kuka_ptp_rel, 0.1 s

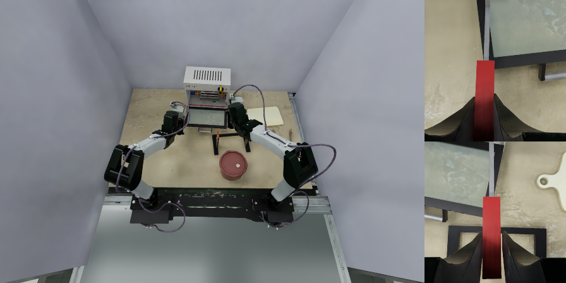R joints 35 95 69 -12 20 16, 405 -92 169, 80 13 -59, 15 -99 -2, 18. L joints -19 89 47 8 -6 -5, 401 184 109, 81 -16 -57, -19 -98 1, 18. Camera -156 20 979, 47 -1 -88, 1 -100 2

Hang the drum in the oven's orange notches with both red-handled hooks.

R: PTP_REL {A1 -0.26, A2 -2.72, A3 -0.43, A4 -2.12, A5 -0.17, A6 -0.17}
R: GRIP(0.0)
L: PTP_REL {A1 2.37, A2 -0.45, A3 -2.17, A4 2.22, A5 1.86, A6 1.27}
L: GRIP(0.5)
